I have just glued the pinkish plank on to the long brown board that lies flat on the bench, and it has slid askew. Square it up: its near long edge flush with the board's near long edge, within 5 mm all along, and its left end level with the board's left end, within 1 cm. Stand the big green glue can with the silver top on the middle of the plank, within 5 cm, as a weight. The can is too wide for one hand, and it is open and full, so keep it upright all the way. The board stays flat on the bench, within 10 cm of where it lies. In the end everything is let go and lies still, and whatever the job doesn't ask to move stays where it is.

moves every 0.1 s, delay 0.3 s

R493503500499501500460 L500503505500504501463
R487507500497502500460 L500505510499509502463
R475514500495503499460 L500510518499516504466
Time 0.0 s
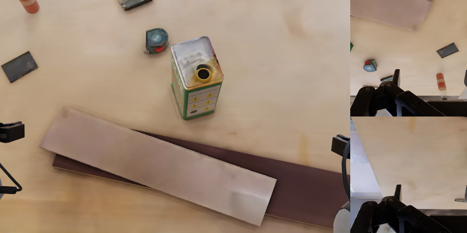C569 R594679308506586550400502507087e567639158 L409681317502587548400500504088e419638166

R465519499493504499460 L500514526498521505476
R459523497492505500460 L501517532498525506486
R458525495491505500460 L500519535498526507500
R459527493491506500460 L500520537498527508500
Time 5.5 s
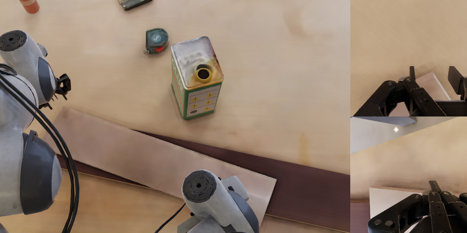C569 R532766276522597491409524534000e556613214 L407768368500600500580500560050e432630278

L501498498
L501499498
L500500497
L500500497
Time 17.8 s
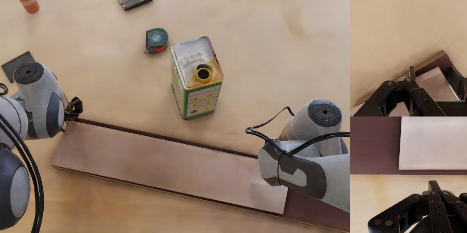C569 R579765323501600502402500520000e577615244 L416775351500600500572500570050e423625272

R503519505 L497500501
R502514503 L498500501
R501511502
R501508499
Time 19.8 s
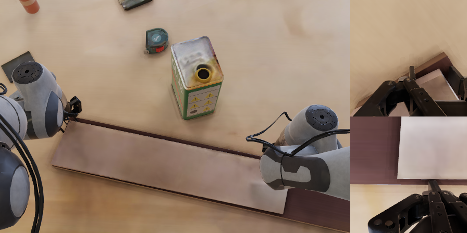C569 R579774322499600500402499520000e582619252 L416775351500600500572500569050e423625272

R503502497
R503502497
R504498502500501498540 L498496503500500500522
R505495508500501498540 L496493507500500500522
R504485510500500499540 L496484509500500500519
R504476512499500499540 L498476510500500500510
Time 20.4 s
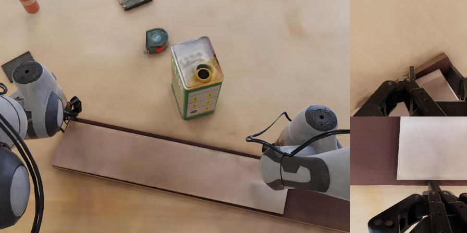C569 R579774322499600500402499520001e582619252 L416775351500600500572500569052e423625272

R501465513500495500540 L505465513499499499500
R497457514501488501540 L511457516499497498500
R493455514502481501534 L519453521498495497500
R492457513503477502524 L526454524497494497500
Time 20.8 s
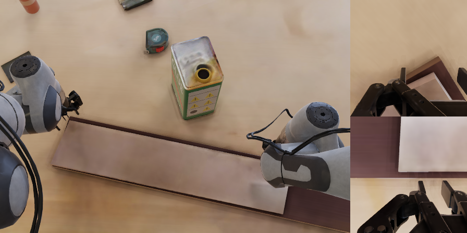C569 R580771325500600502402499521034e581618250 L415772354500600500572500570072e423625271

R489461514504475502516 L535459527497493496500
R488464515504474503507 L541463530497492495500
R486469515503475503500 L544470530497492495500
R485472515502477503500 L543475529497492495500
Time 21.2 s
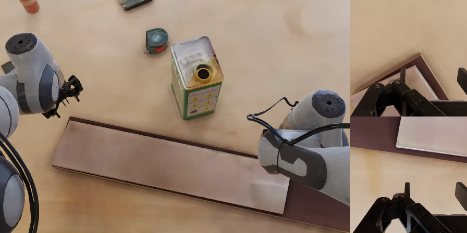C569 R577759330498600506400498504069e576615243 L419760361502600497570500571072e423623269

R485477513502480503500 L538482527497493496500
R483479514502481503500 L537486527497493497500
R482480514502481503500 L538488528496493497500
R481481514502481503500 L539488528497494497500
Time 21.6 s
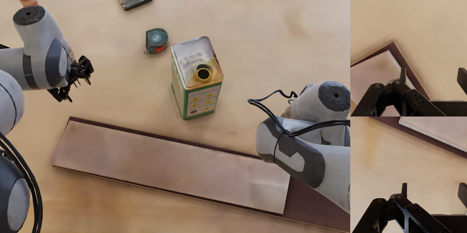C569 R574751335495599511402497480072e573613237 L430749369507600495567499575072e425623269

R480481515502481503500 L542488529497494496500
R479482516502481503500 L543489529497493496500
R480483515502481503500 L542489528497493496500
R479484516502481504500 L543490528496493496500
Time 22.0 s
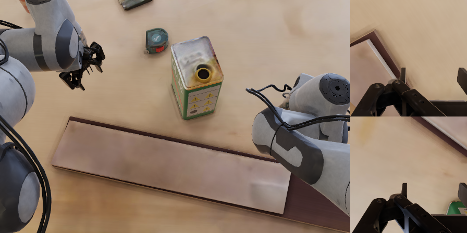C569 R570746339491599514407497462072e572613236 L440744376510599493563499577072e427626273

R478484517502480504500 L545490527496494496500
R478486517501481504500 L543492526497494497500
R476487518502480504500 L545493526497494497500
R475489519502480504500 L548493525497493497500
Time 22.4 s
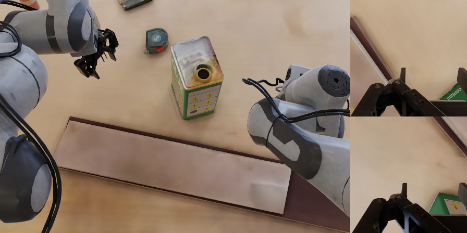C569 R565741344487598516416498446072e571613236 L451740383514599491560499580072e429630278

R476492518501481505500 L544494522497493497500
R474493520501480505500 L546494521496493496500
R473494523502478505500 L548495520496493496500
R476497521502482505500 L540496517497494496500
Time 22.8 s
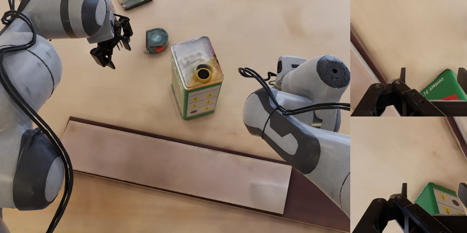C569 R559736348484597518427500432072e571613236 L462736390517598489557499582072e432635283

R475498521501485505500 L541498515498495497500
R475499520500488505500 L539499511498495498500
R475499519499489504500 L538499509498496498500
R479500517499491504500 L533499507498496498500
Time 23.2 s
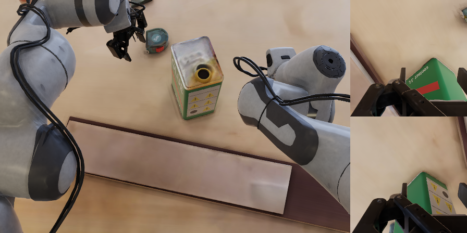C569 R553734352479596518441502420072e571614238 L473734394521597487553500585072e435641288

R481501515498494504500 L529500504498497499500
R484502514498496503500 L525501501499497499500
R485503513498497503500 L523502499
R487503512498497502500 L521502498
